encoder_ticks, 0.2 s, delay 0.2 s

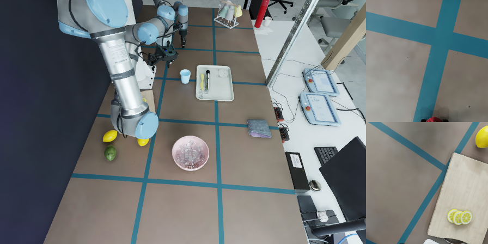R joints 33 -67 147 -134 121 122, 236 -261 313, -17 1 -98, -85 -50 15, 87. L joints -30 -86 -110 -117 -110 98, 321 414 21, 0 1 -100, -19 98 1, 23. Camera 412 -1101 1013, -3 57 -82, 100 7 1
2422,1283,3716,524,3423,3441,87,1709,1067,800,718,799,3165,23

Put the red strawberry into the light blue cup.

2422,1283,3716,524,3423,3441,88,1690,1040,703,853,788,3085,24
